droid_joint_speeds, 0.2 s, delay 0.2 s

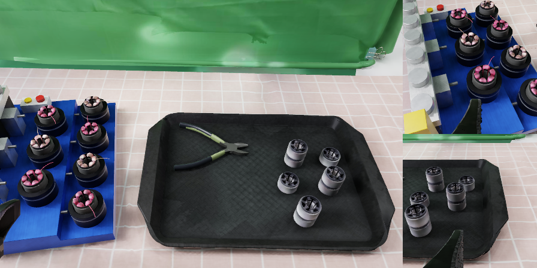R joints 0 -3 2 4 22 -3, 174 -294 138, 95 2 -31, 3 -100 0, 100. L joints -5 30 -18 -5 23 6, 217 273 183, 85 -10 -52, -13 -99 -2, 69. Camera 17 28 521, 68 -2 -73, 0 -100 2

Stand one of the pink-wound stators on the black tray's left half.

[0.00, 0.00, 0.00, 0.00, 0.00, 0.00, 0.00, -0.26, 1.15, -0.68, 0.00, 0.35, 0.00, 0.50]
